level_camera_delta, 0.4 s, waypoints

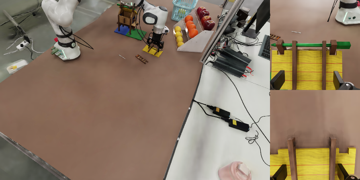R 224 852 1051, -3 100 -7, 87 -1 -50, 89. L -11 636 1396, -31 59 -74, -92 1 40, 89. Camera 862, 5 82 58, 100 -6 0

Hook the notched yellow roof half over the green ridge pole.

R501498500500500500499 L500500500500500500501
